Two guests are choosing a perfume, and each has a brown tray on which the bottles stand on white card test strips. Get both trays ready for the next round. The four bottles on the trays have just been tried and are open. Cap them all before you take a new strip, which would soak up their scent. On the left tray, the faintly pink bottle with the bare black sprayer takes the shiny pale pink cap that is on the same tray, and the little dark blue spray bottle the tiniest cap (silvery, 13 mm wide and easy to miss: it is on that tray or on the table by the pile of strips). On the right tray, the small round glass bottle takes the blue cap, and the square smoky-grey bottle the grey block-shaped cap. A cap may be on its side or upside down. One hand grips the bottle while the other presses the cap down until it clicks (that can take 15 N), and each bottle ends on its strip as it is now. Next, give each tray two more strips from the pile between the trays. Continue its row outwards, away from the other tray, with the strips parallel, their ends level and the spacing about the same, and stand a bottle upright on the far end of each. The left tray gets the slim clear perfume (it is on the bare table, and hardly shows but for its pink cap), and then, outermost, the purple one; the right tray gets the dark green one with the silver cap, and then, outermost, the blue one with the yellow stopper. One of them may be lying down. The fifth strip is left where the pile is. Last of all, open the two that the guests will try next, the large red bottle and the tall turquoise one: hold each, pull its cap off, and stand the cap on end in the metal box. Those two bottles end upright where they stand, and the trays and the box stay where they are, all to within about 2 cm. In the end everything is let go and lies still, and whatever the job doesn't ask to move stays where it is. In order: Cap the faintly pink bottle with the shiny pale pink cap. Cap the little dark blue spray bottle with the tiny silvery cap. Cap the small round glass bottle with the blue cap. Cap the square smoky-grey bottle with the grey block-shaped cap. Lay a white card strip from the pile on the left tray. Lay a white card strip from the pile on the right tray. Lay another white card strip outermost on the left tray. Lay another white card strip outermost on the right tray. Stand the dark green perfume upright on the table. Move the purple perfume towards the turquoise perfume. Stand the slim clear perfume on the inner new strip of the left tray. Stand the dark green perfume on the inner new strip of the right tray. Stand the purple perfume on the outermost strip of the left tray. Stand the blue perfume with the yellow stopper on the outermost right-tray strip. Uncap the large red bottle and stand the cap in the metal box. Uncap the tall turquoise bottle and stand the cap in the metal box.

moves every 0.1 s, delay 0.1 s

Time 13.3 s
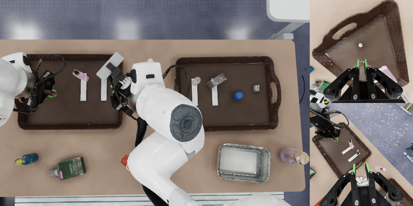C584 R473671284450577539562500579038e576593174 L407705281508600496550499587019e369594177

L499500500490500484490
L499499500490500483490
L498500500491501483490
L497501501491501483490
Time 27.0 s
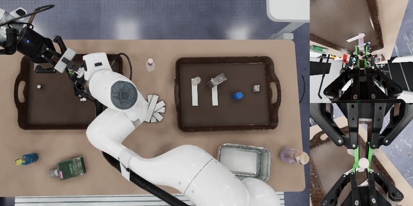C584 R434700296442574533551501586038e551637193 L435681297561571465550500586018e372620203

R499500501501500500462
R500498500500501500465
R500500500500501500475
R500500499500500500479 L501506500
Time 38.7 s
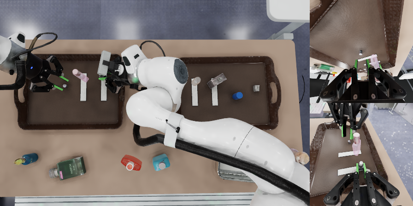C584 R453706297422561510514501599018e577634207 L420701288540588476551500586033e374602191

hold
hold
hold
hold
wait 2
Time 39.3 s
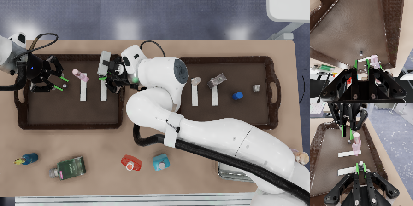C584 R453706297422561510514501599018e577634207 L420701288539589477551500586033e374602191

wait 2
L499511499
L498521498
L499521499
L500514501
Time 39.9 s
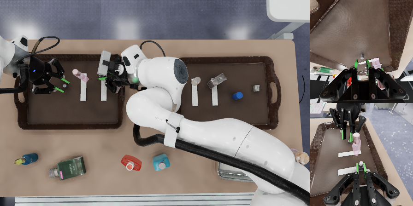C584 R453706297422561510514501599018e577634207 L420707287540589477551500586033e374603191

L500508501
L500509501
L500507501500500500467
L499502501500500500467
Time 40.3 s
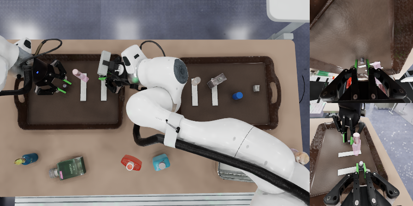C584 R453706297422561510514501599018e577634207 L420710287540589477551500586030e374604192

L500500501500500500470
L500500500500500500480
L500500500500500500488
L500500500500500500488
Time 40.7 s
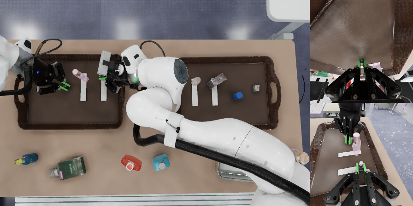C584 R453706297422561510514501599018e577634207 L420710287540589477551500586013e374604192

L500500500500500500488
hold
L500496500
L500492500
L504477501499499500490
L510464502499498500490
L517455503500497500490
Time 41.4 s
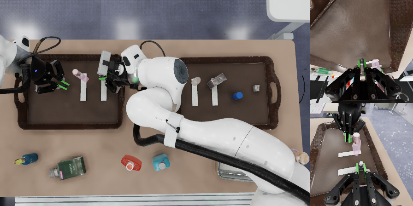C584 R453706297422561510514501599018e577634207 L421702288540589477549500587013e375602191

L520454503500496500490
L520458503499496500490
L519460504499496500490
L522473505500496500490
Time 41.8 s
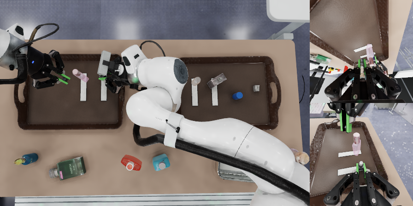C584 R453706297422561510514501599018e577634207 L430683290541589480544501590013e380597187

L524483505500495499490
L526496506500494499490
L527500508500494499490
L528506507500495500490
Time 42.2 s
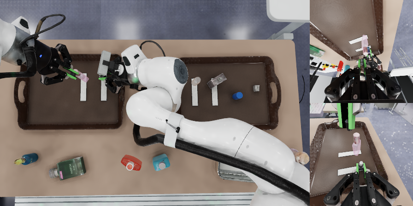C584 R453706297422561510514501599018e577634207 L440679292543589483537500593013e384596188

L527508507500495500490
L515506505500497500490
L511505504500497500490
L511505504500497500490
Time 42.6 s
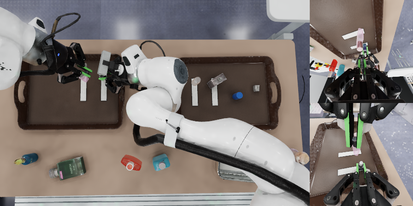C584 R453706297422561510514501599018e577634207 L448682294543589485532500595013e387597189

L515507504500497500490
L512506503
L505503503
L504503503500499500490
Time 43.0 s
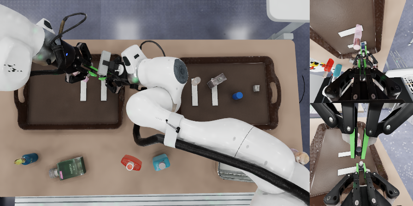C584 R453706297422561510514501599018e577634207 L453684295544589486529500596013e388598191

L505504503
L506505502500498500490
L506505502
L506505502
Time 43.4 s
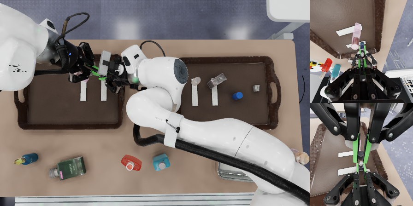C584 R453706297422561510514501599018e577634207 L455685296544589487527500596013e389599191

L504503502
L501502502
hold
hold
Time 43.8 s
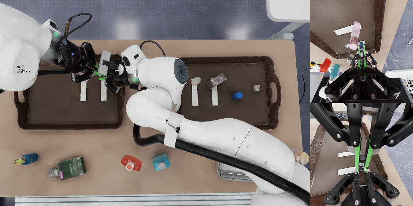C584 R453706297422561510514501599018e577634207 L456686296544589487527500596013e389599192

hold
L501506500
L500512501
L500515501
L500513501
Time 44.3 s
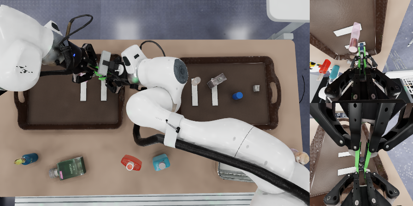C584 R453706297421561510514501599018e577634207 L456690296544589487527501596013e389600193

L499508501
L499507501
L499509501
L499508501
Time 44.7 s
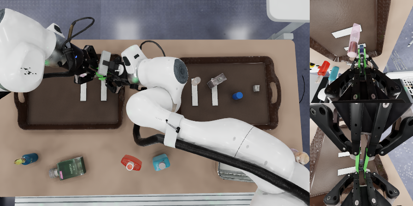C584 R453706296421561510514501599018e577634207 L456692296544589487527501596013e389601193

L499508501
L498508502
L498509502
L498511502
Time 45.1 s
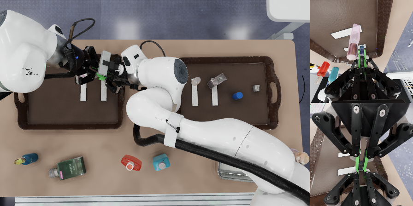C584 R453706297422561510514501599018e577634207 L456693296544589487527501596013e389601194

L498511502
L498511502
L498511502
L498511502
L498511502
L498511502
L498511501
L498511501
L498511501
L498511501
L498511501
L498511501
L498511501
R500500500500500500518 L499506500501499500514
R500500500500500500518 L500501499501499500514
R500500500500500500518 L500501499500500500514
R500501500500500500509 L501498499500500500506
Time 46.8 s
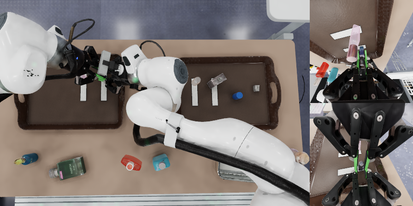C584 R453706297421561511514501599035e577634207 L456694296544589488526500596027e389601194

L500498500
hold
R507495499 L501485499
R513488498 L502469500500501501500
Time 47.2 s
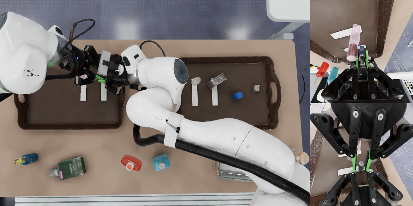C584 R453706297422561511514501599035e578633206 L456693296545589488526500597027e390600193

R513486497 L501468499
R517482496500501499510 L508485497501504505510
R521480495500503498510 L514501497502507508510
R519482496499503498508 L515501498502505507508
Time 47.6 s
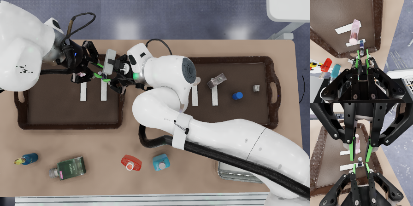C584 R460699296423562512516501599045e582626205 L460684294538592487533500595037e392598191

R521487495498506496500 L505498501
R522493496498510494500 L495501501
R529490494499512491500 L498501500
R529488492498512491500 L503500499
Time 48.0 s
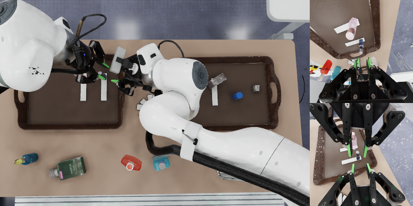C584 R470693294430568519528502596045e585614199 L461684295535593487533500594037e394599192

R530491495497512491500
R530494496497512491500 L498500501
R530496495497513491500
R530497494496513491500
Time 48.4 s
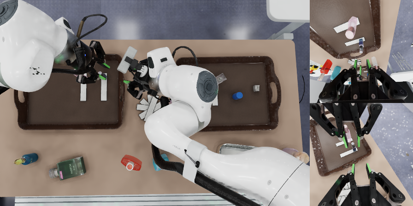C584 R483690293443577527545502589045e584602189 L461684295535593487533500594037e394599192

R531500494496513492500
R532501496495513492500
R532501495495513492500
R531501494495513492500
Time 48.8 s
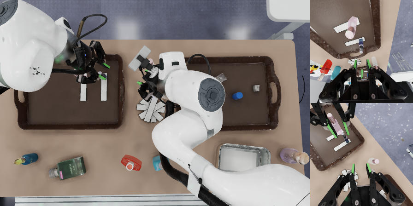C584 R496690291458585531562502579045e583596181 L461684295535593487533500594037e394599192

R531500494495513492500
R532501494494512492500
R531500495493512493500
R531500495493513494500
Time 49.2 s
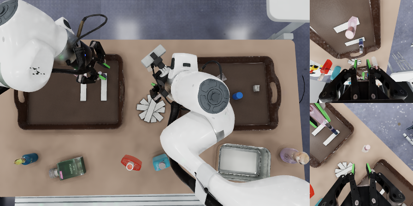C584 R509690288473592529575502566045e583592176 L461684295535593487533500594037e394599192

R530499495493513494500
R530500494493512494500
R530499494493512494500
R530499495493513495500
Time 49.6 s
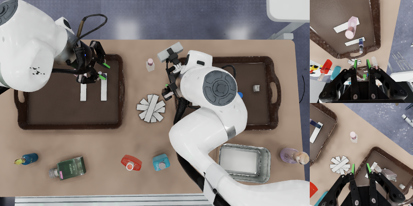C584 R522691286485596523587501550045e584591174 L461684295535593487533500594037e395599192

R529499495492513496500 L511502498502506506500
R530500495492512496500 L523504496505511512500
R530500495492512496500 L531504495507512515500
R529500494491512497500 L527504496507511514500
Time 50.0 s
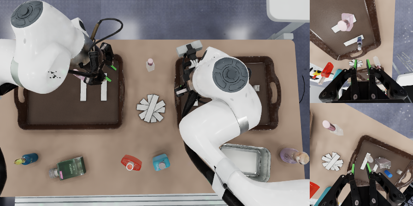C584 R535691284495599513595500532045e585590174 L470685293521597489546500589037e401600193

R529501494491513498500 L520504498507511514500
R529502496491513498500 L524504498508511514500
R528504496491512498500 L527504496509511513500
R527503495491512499500 L525504497509511512500
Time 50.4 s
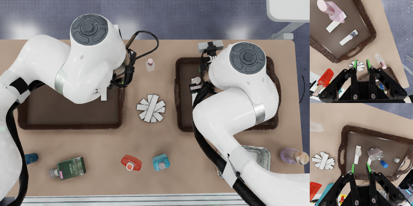C584 R548692281500600500599500514045e587591176 L481687291501600499561500579037e411601193

R528502496491512500500 L524504499510511512500
R529503495491512500500 L526504499511511512500
R528504496491512500500 L527504497512511511500
R527504496491513501500 L526503498512511510500
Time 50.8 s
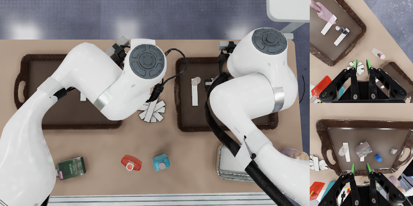C584 R561693279500599487600500495045e590593179 L492688289485598515574501567037e421602191

R527504496491513502500 L525504498512511510500
R528505496491512502500 L526503497513511509500
R527506495491512502500 L527503497513511508500
R526506496491512502500 L525503498513512508500
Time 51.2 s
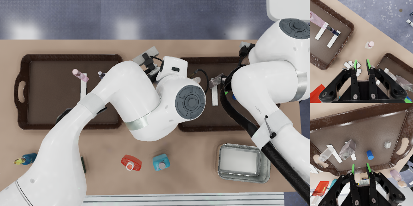C584 R573695277494597475597500476045e593595183 L504690287477591535585500553037e428603188

R522504497493510502500 L525503498514512508500
R518503498495508502500 L527504497515511507500
R507501499497504501500 L527504497515511506500
R501500500 L526502498515512505500
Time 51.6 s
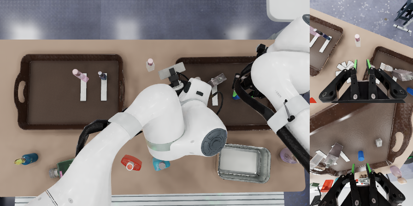C584 R581697276488594468594500465045e596597186 L516691286476579557593501537037e435604185

R497500501 L526502498515512504500
L527503497515512504500
L528503497515511503500
L527503498515511502500
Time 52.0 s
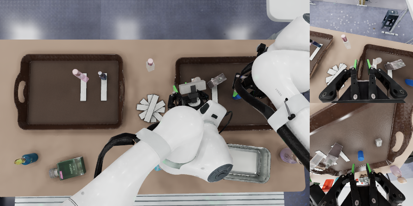C584 R581697276488594468594500465045e596597186 L528692284484564575598501520037e440605182

L515501500510507501500
L512502500508506501500
L512502500508506501500
L516506497508506500500
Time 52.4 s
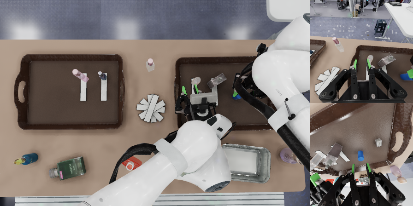C584 R581697276488594468594500465045e596597186 L535693284491552585600501510037e444607180

L512505497507505500500
L508501501505504500500
L506503501504503500500
L505505500503502500500
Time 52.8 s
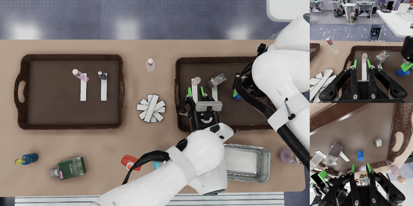C584 R581697276488594468594500465045e596597187 L539695283496546589600501504037e446609180

L506503500504503500500
L506502500504503500500
L505503500503502499500
L502503500
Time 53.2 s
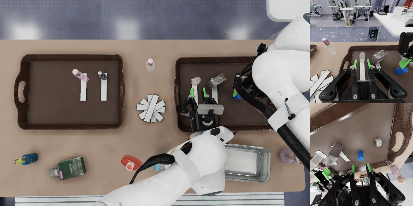C584 R581697276488594468594500465045e596597187 L542697282499542591600501501037e448610179

hold
L500498501
hold
hold
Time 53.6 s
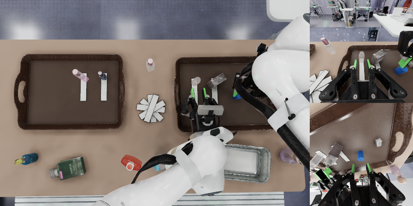C584 R581697276488594468594500465045e596598187 L542697283499542591600500500037e448611180

R502510502 L500502506
R504520504 L500506512
R504522504 L501510518
R501514502 L502513520
R499506500 L502509516
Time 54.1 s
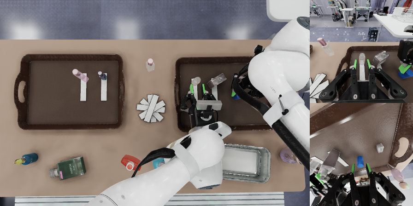C584 R582704277488594467594499465045e596600189 L542701289499541591600500501037e449614182

R500507499 L502505511
R500506499501500500460 L501503508
R500503500501500500460 L501504508
R500499500501500500460 L500504506500501500464
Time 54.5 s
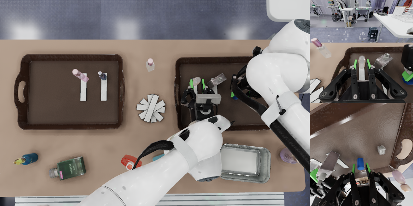C584 R582706277488594468594500465032e596600190 L542702292499541591600500500037e450618184

R500499499500500500469 L501502502500501500464
R500500499500500500476 L501499500500500500466
R500500500500500500476 L500500500500500500476
R500500500500500500476 L500500500500500500476
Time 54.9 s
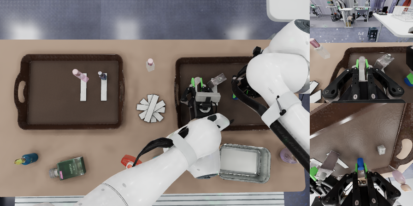C584 R582706277488594468594500465025e596600189 L542703293500541591600500499025e450618184

L500500500500500500476
R500496500
R500492500
R495481502
R490473503500501500490
R483469505500502500490
R481471506500503500490
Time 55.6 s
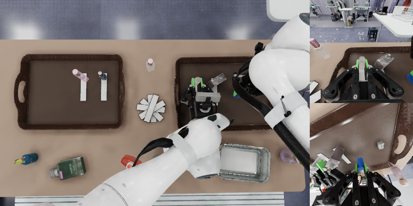C584 R578696278488594469593500463025e595599188 L542703293500541591600500499025e450618184

R481474507
R481474507499502500490
R480474508499503500490
R484480507
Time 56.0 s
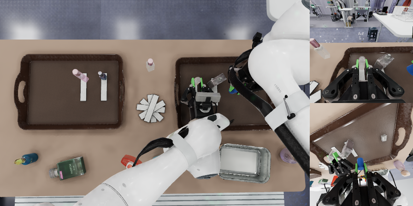C584 R569684281486594470592500460025e593599188 L542703293500541591600500499025e450618185

R483485507499502500490
R479488508499503500490
R474491510499504500490
R473494510500504499490
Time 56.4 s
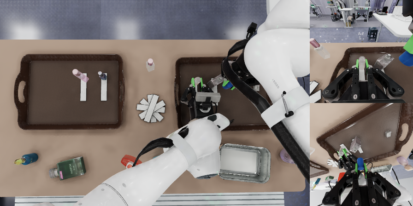C584 R560679284485594470590500456025e591602191 L542703293500541591600500499025e450618185

R473498511500503500490
R475498510500503500490
R485499506
R488499505499502500490
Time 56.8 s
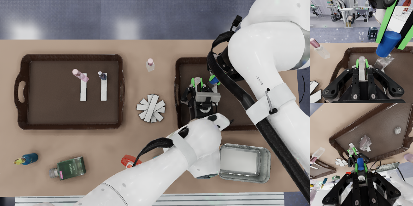C584 R550678287484594471588500453025e588607194 L542703293500541591600500499025e450618185

R487499505
R486500506499501500490
R489501505500502499490
R494499503
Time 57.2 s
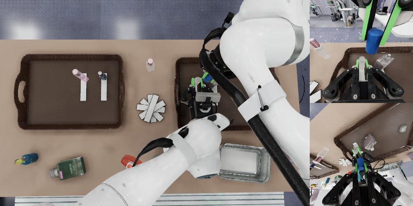C584 R545678289484594471587500451025e586610197 L542703293500541591600500499025e450618185

R495500502
R495502502
R493503503
R493502503499501500490
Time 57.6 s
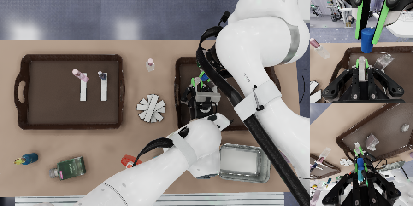C584 R543678290484594471587500450025e585612198 L542703293500541591600500499025e450618185

R494501503
R497501502
hold
hold
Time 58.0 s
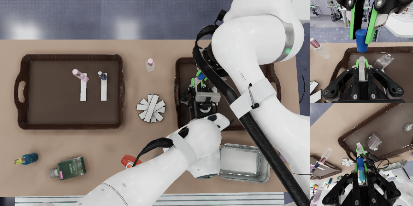C584 R541679291483594471586500449025e585614199 L542703293500541591600500499025e450618185

hold
R501506499
R501512499
R501516500
R501515500
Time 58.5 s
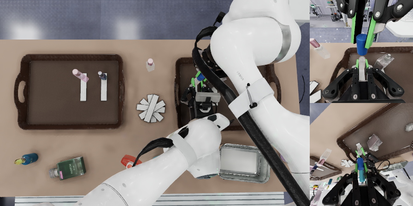C584 R541683291483594470586499449025e584614199 L542703293500541591600500499024e450618185

R500513500
R500514500
R500514500
R500513500
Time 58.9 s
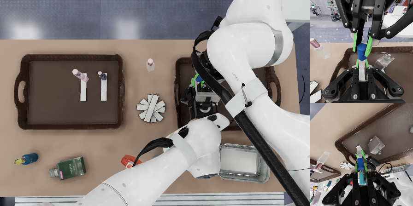C584 R542688291483594470586499449025e584614199 L542703293500541591600500499024e450618185

R500508500
R500507500
R500507500
R500506501
